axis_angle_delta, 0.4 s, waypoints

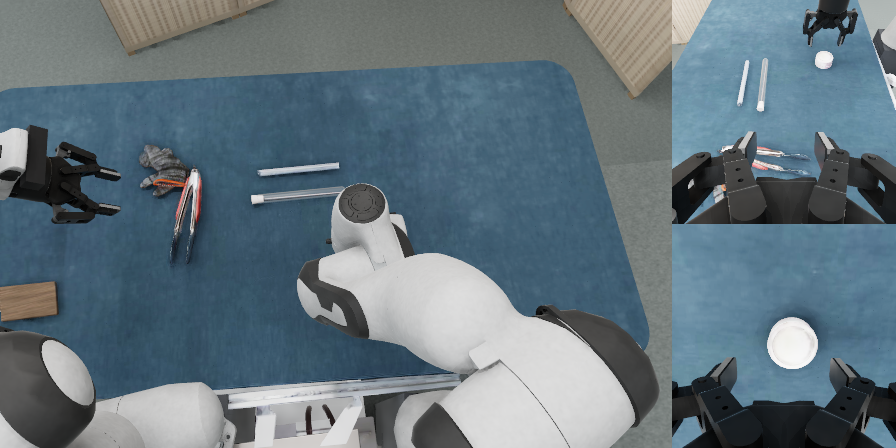R 314 -76 87, -1 0 -100, -99 -11 1, 81. L 389 347 287, 9 -70 -71, -99 -11 -1, 52. Camera 15 -27 1162, 34 -1 -94, -1 -100 1

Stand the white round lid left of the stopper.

right position: -1.0 -0.6 -1.5; rotation: -0.33 -0.08 -0.94 0.6; gripper: 8.1
left position: 0.0 0.0 0.0
